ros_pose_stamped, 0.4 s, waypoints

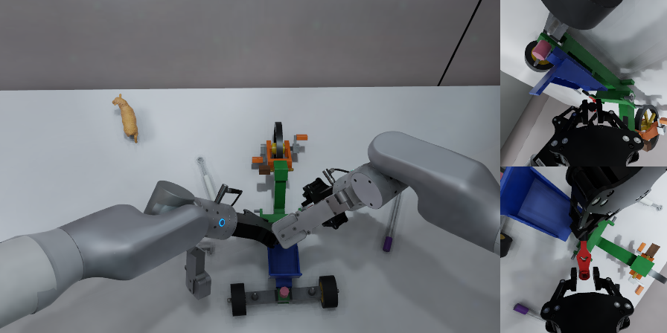R 500 -31 83, 17 30 -94, 76 56 32, 26. L 456 33 84, 14 -67 -73, 68 61 -42, 12. Camera 110 81 1052, 44 0 -90, 1 -100 0
right_pose: {position: {x: 0.5004, y: -0.0307, z: 0.0831}, orientation: {x: 0.436, y: 0.883, z: 0.176, w: 0.012}}
right_gripper: {position: 0.0257}
left_pose: {position: {x: 0.4562, y: 0.0334, z: 0.0845}, orientation: {x: 0.317, y: 0.875, z: -0.310, w: 0.194}}
left_gripper: {position: 0.0123}

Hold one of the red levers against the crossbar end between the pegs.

right_pose: {position: {x: 0.4892, y: -0.0503, z: 0.1221}, orientation: {x: 0.464, y: 0.865, z: 0.193, w: 0.011}}
right_gripper: {position: 0.0258}
left_pose: {position: {x: 0.4562, y: 0.0334, z: 0.0845}, orientation: {x: 0.318, y: 0.875, z: -0.310, w: 0.194}}
left_gripper: {position: 0.0000}
